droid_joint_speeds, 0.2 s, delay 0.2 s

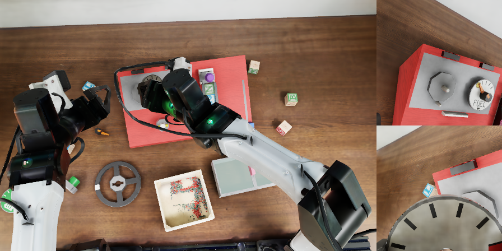R joints 42 102 76 -7 0 52, 395 102 203, 63 57 -54, 13 -75 -64, 67. L joints 7 65 55 -26 20 -25, 354 234 250, 79 -24 -56, 13 -83 54, 85. Camera 34 36 895, 36 -2 -93, -4 -100 1

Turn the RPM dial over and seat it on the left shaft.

[-0.21, -0.36, -0.47, 0.37, -0.51, 0.49, 0.73, -0.09, 0.13, -0.18, 0.64, 0.53, 0.09, 0.13]
